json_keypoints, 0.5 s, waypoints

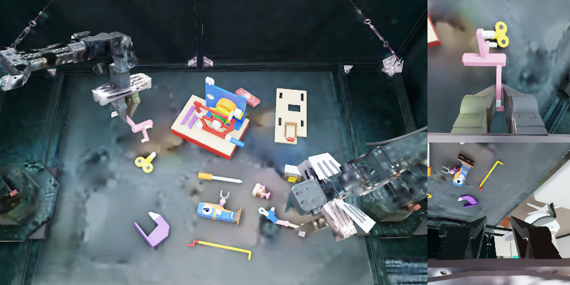R -108 -186 229, -22 58 -78, -93 -36 -1, 35. L 209 198 86, -42 8 -90, -62 70 35, 5. Camera -313 -21 961, 45 -1 -89, -1 -100 1
{"right": {"points": [-82.1, -256.2, 323.1, -82.5, -176.4, 229.3, -134.1, -196.5, 228.7]}, "left": {"points": [259.5, 188.3, 194.5, 201.3, 206.9, 90.5, 216.9, 189.1, 81.6]}}

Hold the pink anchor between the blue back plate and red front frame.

{"right": {"points": [-82.1, -256.1, 323.1, -82.5, -176.3, 229.3, -134.3, -196.6, 228.7]}, "left": {"points": [265.0, 89.5, 235.3, 252.4, 84.8, 115.6, 270.1, 75.4, 115.8]}}
